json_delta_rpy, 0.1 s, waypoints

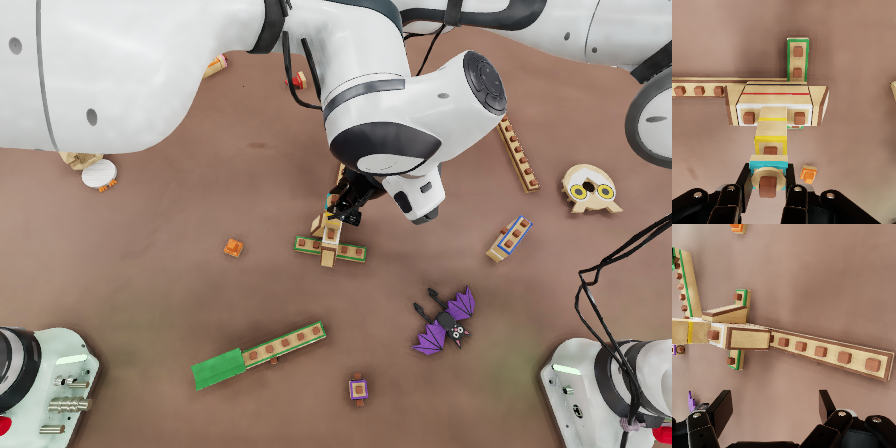R 453 -74 119, -60 10 -79, 80 4 -60, 78. L 285 -15 195, 6 37 -93, -99 16 0, 31. Camera 5 1 790, 37 -2 -93, 2 -100 3

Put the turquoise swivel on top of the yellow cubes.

{"right": {"position": {"x": 0.0, "y": -0.3, "z": 0.0}, "rotation": {"roll": 0.0, "pitch": 0.2, "yaw": 0.1}, "grip": 0.87}, "left": {"position": {"x": 1.4, "y": -1.7, "z": -4.4}, "rotation": {"roll": -0.1, "pitch": -0.1, "yaw": 0.4}, "grip": 0.00}}
